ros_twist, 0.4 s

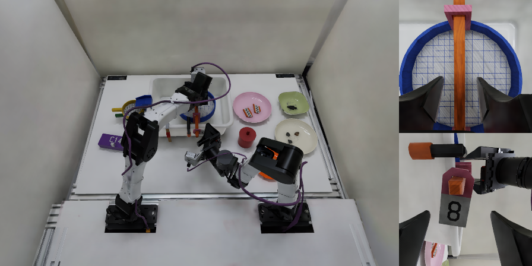R 305 1 139, 85 53 -2, 3 -1 100, 83. L 486 44 140, 76 1 -65, 2 -100 0, 46. Camera -201 36 959, 52 0 -85, -1 -100 0

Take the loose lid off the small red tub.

right_twist: {linear: {x: -0.029, y: -0.038, z: -0.010}, angular: {x: 0.00, y: 0.00, z: 0.00}}
right_gripper: {position: 0.084}
left_twist: {linear: {x: -0.006, y: 0.001, z: 0.043}, angular: {x: 0.02, y: -0.01, z: 0.00}}
left_gripper: {position: 0.046}
